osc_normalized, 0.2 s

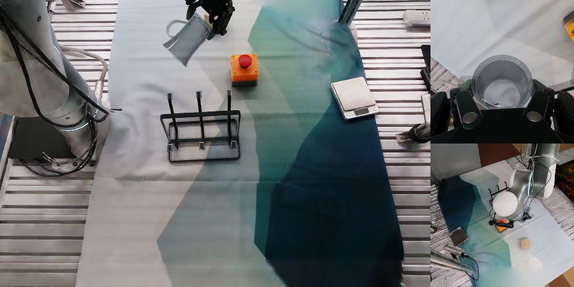R 299 259 155, -43 -12 -89, 72 -64 -26, 70. Camera 363 -365 831, -2 38 -92, 100 1 -2

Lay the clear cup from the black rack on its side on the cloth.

[-0.103, -0.017, -0.222, -0.376, 0.049, 0.141, 0.34]
